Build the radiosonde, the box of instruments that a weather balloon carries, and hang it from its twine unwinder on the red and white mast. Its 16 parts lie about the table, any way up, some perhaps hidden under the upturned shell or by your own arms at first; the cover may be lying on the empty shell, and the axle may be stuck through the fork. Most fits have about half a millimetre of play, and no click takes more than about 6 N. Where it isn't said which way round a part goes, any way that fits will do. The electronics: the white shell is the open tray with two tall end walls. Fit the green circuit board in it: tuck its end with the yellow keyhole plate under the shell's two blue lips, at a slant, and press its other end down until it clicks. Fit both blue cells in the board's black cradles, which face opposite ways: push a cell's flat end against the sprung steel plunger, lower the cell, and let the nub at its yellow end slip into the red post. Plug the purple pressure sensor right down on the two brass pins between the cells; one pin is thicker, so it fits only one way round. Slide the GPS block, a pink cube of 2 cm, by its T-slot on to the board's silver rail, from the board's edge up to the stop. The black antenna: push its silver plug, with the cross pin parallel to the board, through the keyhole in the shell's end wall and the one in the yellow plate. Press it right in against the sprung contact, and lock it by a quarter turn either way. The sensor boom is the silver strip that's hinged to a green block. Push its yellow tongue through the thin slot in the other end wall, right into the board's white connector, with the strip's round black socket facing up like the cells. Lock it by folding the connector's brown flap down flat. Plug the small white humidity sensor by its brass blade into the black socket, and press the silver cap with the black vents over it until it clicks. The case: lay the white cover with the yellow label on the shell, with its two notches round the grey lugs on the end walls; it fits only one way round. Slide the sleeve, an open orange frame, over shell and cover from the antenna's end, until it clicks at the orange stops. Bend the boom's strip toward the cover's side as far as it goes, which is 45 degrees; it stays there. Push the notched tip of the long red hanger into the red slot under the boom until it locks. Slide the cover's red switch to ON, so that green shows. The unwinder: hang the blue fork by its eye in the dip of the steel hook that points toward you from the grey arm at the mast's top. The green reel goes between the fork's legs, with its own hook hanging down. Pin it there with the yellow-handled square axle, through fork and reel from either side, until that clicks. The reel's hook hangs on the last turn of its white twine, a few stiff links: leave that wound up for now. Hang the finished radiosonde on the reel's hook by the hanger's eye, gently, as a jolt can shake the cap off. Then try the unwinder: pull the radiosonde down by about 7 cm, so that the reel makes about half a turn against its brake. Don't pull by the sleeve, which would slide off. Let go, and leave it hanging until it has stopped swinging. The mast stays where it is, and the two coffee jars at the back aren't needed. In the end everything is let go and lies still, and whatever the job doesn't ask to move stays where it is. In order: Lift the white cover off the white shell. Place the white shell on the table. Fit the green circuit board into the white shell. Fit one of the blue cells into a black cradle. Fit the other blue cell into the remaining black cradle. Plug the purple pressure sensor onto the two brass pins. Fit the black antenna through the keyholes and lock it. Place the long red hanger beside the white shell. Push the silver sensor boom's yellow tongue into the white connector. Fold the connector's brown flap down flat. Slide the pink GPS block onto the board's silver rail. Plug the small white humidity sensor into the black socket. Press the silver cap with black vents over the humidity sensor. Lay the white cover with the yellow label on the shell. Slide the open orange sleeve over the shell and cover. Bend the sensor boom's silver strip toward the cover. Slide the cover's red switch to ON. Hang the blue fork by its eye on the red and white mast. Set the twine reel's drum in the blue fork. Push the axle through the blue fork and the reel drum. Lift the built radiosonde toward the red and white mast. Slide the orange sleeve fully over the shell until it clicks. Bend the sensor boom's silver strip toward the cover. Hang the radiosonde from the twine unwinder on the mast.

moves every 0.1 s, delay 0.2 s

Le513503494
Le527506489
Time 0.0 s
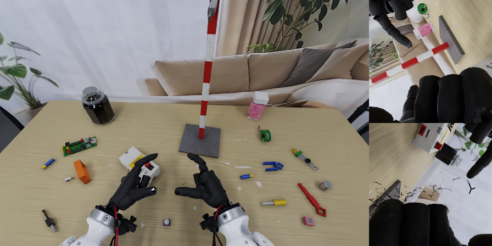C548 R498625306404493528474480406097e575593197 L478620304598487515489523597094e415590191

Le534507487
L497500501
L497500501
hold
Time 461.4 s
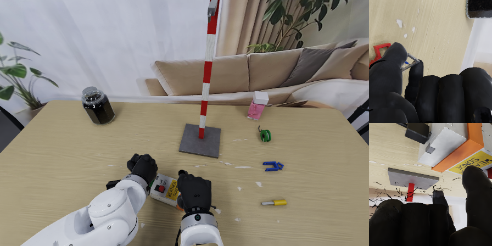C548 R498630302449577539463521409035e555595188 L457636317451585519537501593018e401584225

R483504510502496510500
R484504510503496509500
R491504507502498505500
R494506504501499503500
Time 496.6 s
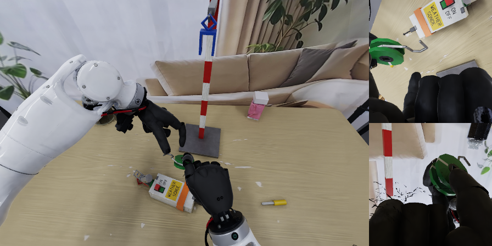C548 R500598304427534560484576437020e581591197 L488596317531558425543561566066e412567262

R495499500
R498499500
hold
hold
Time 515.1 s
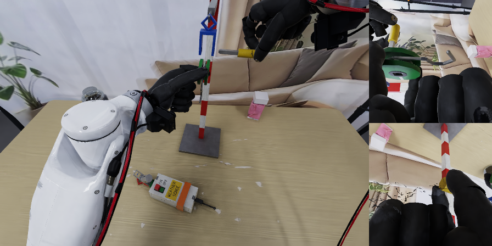C548 R536539337451587506485499401015e600546259 L510550331590456507518550584048e439595232

hold
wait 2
L500498503500500499490
L501497505499499498490
L500498504
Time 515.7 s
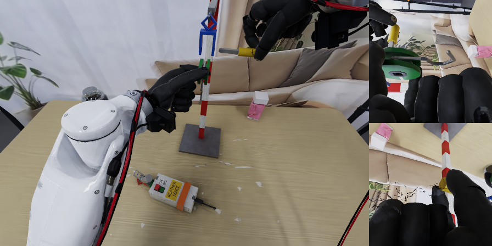C548 R536539337451587507485499401015e600546259 L510550331590456507518550585048e440595232

L500499502
hold
hold
L499500503
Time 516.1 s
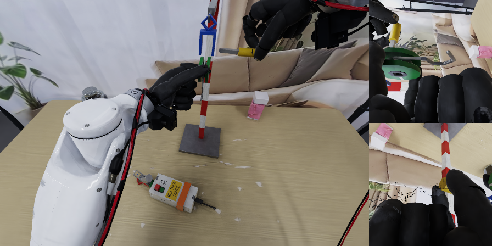C548 R536539337451587506485499401015e600546259 L511549332589455508519551584048e441595232

L499499504
L499499503
hold
hold
hold
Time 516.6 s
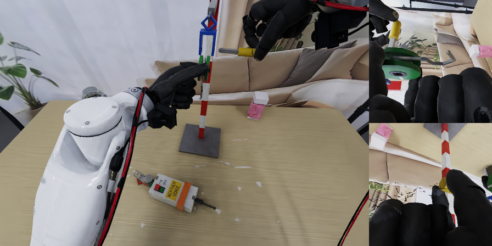C548 R536539337451587506485499401015e600546259 L510549333589455508518551584048e441595233

hold
L500498502501501502490
L501496504
L501495505501500502490
L501495505501500502490
L501497503
L501497503
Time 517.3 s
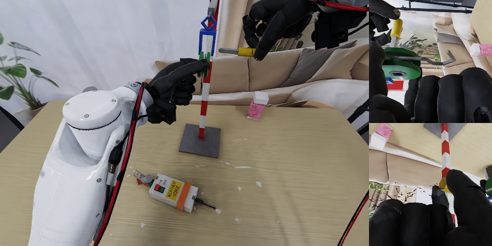C548 R536539337451587506485499401015e600546259 L511547335590456507518550585048e440594236

L502497504
L502497504
L502496504
L502496505
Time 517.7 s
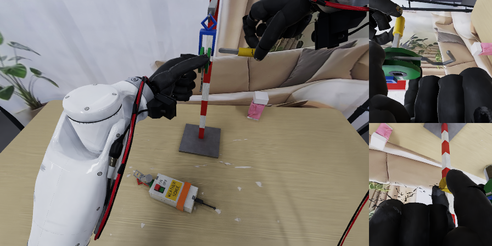C548 R536539337451587506485499401015e600546259 L511546336590457506518550585048e441593238

L501496504
L501496504
L501495505
L501495504
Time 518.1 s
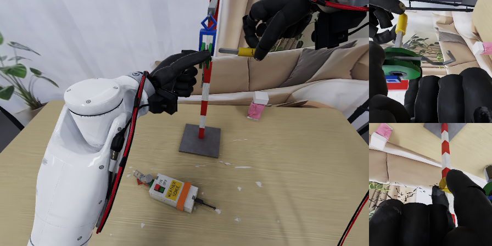C548 R536539337451587506485499401015e600546259 L511544338590457506518550585048e441592240

L501496504
L501496505
L501496505
L500497503
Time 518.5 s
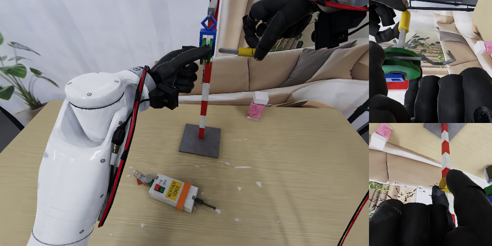C548 R536539337451587506485499401015e600546259 L512543339590457506518550585048e442591242

L500499501e495499503
Le495499502
hold
hold
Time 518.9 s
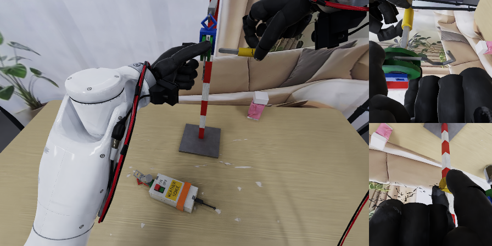C548 R536539337451587506485499401015e600546259 L512541340590457506518550585048e442590244

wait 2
L500502500
L500503499
L500503499
L500502499
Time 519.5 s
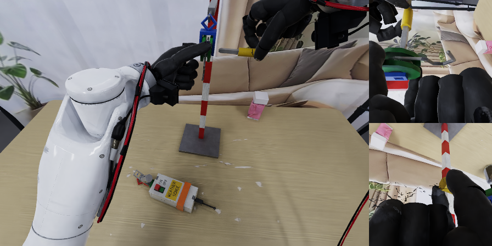C548 R536539337451587506485499401015e600546259 L512542340590457506518550585048e441590244

hold
hold
R497500499502502499491
R494500498503504498491
R494501497502502498491
